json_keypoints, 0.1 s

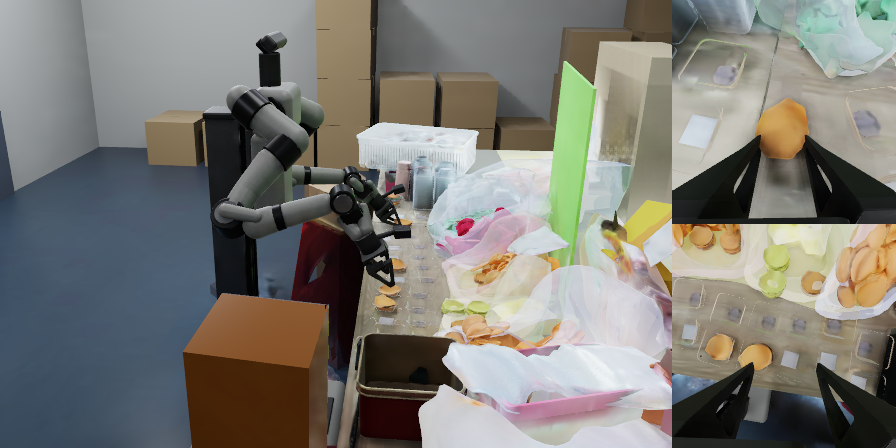R 383 -301 125, 50 7 -87, 14 -99 1, 78. L 400 415 16, 69 9 -72, 14 -99 1, 49. Base. Camera 404 -1853 833, -9 93 -34, 99 10 0
{"right": {"points": [323.5, -308.8, 228.7, 376.3, -252.4, 124.6, 390.1, -349.4, 125.2]}, "left": {"points": [317.3, 404.0, 101.8, 405.2, 380.7, 16.2, 395.7, 449.4, 15.8]}, "base": [0.0, 0.0, 0.000]}

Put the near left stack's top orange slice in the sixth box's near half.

{"right": {"points": [323.5, -308.6, 228.7, 376.2, -252.2, 124.5, 390.0, -349.6, 125.2]}, "left": {"points": [317.8, 404.2, 102.1, 405.3, 383.3, 16.4, 396.5, 447.3, 16.1]}, "base": [0.0, -0.1, 0.000]}
